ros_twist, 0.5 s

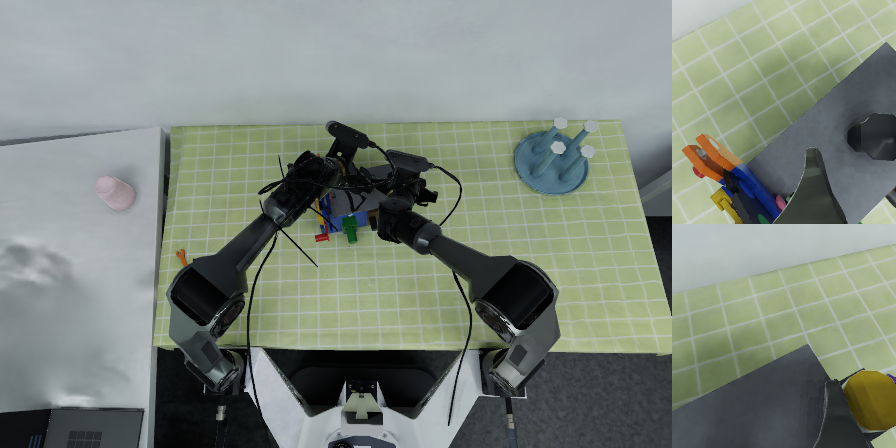R 408 -114 135, 70 -22 -68, -30 -95 1, 30. L 393 11 199, 43 -28 -86, -50 -87 3, 47. Camera -4 -1 999, 33 5 -94, 0 -100 -6

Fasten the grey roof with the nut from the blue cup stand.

right_twist: {linear: {x: -0.002, y: 0.002, z: -0.005}, angular: {x: -0.01, y: 0.00, z: 0.00}}
right_gripper: {position: 0.045}
left_twist: {linear: {x: 0.000, y: 0.000, z: 0.000}, angular: {x: 0.00, y: 0.00, z: 0.00}}
left_gripper: {position: 0.047}
